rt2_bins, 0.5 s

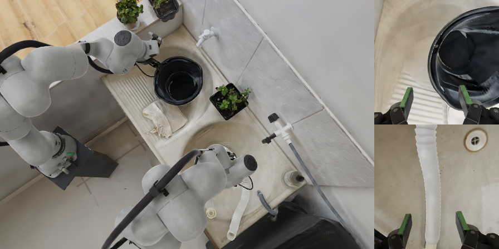R 316 -436 18, -35 14 -93, 50 -81 -31, 73. L 610 150 135, 23 -13 -96, 2 -99 14, 75. Camera 234 -316 1413, 17 12 -98, 57 -82 0

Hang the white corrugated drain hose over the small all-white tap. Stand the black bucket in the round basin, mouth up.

0 115 135 88 128 128 128 51 137 124 82 129 130 133 43
